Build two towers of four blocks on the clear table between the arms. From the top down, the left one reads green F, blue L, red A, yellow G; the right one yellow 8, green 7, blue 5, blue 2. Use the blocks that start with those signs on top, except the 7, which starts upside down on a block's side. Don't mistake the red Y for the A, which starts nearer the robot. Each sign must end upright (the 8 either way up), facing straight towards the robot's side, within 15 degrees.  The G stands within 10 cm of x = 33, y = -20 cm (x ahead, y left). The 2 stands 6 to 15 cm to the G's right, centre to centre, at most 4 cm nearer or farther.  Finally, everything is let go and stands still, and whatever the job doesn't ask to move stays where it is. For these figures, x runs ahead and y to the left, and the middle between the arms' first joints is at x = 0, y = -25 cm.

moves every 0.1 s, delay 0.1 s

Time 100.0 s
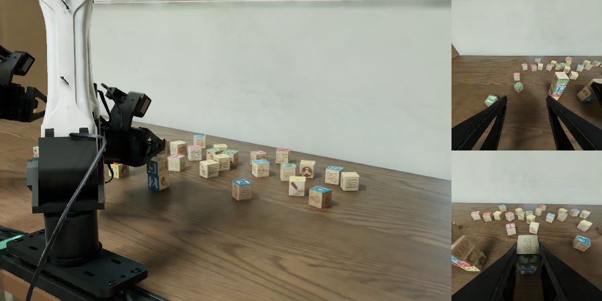C515 R466565500558522578580498441030 L411549516559524577580498440060

R500504500
R500508500
R500508500
R500504499
R500499500500500500531
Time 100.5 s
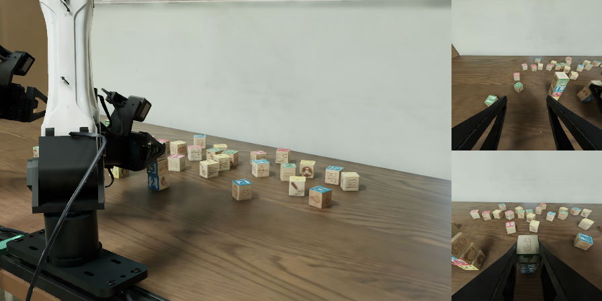C515 R466567500558522578580498441030 L411549516559524577580498440060

R500498500500500500531
R501497499501501501518
R502496499
R499482497504501502500
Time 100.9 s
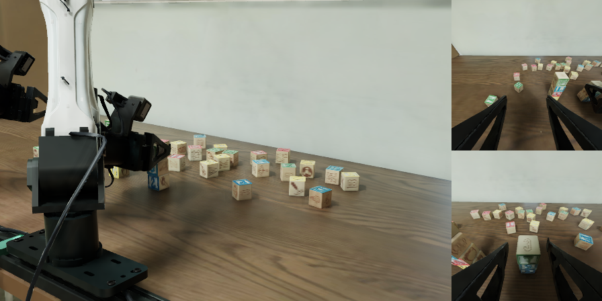C515 R466567500558522578580498441059 L411549516559524577580498440060

R495467496507501502500
R483458495505494503500
R474461492500488503500
R482469493496479504500
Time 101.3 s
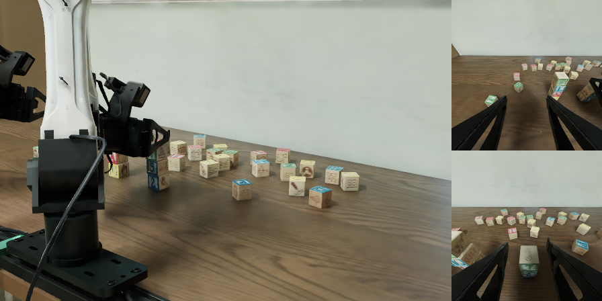C515 R464557499556522580582499443059 L411549516559524577580498440060

R496476495493473505500
R531491497488474505500
R555503499485475504500
R568509499484476503500
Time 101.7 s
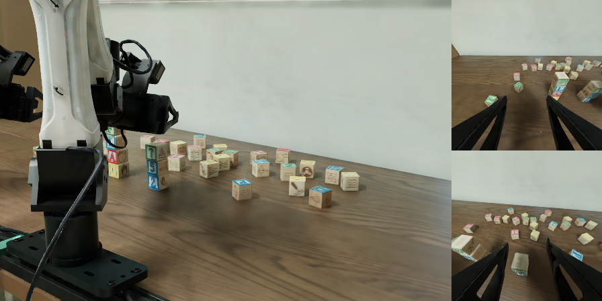C515 R478553496542536583590498455059 L411549516559524577580498440060

R568501504487474503500
R568498508489472502500
R568506508487472501500
R568512506486472500500
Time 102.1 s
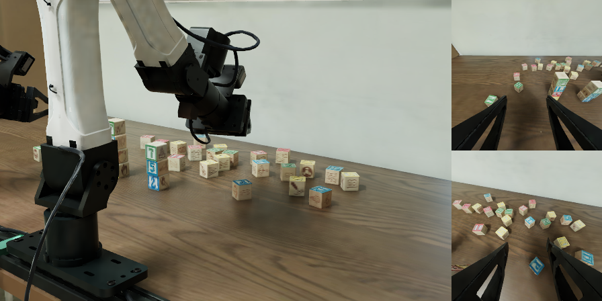C515 R510558494529555578594498467060 L411549516559524577580498440060

R571512506486473498500
R574511506486474497500
R577512506486475496500
R574512506488478497500
